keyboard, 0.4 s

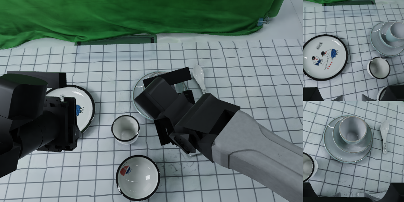R 65 551 201, -1 84 54, 96 -15 24, 45. L -180 501 171, 13 80 58, 99 -9 -10, 35. Camera 676, 0 89 45, 100 0 0

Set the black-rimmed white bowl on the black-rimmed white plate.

R> d33 f11 w30 i2 j2 L> d29 f23 s23 k4 e1 l1
